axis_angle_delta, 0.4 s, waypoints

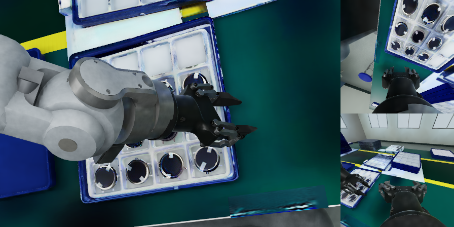R 296 -344 166, 77 21 -60, 27 -96 1, 102. L 237 -149 59, 3 -49 -87, 92 35 -16, 51. Camera 114 -225 697, 22 29 -93, -12 -94 -32

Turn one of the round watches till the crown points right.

left position: -3.5 8.5 -0.3; rotation: 0.84 0.31 0.44 31.6; gripper: 4.9
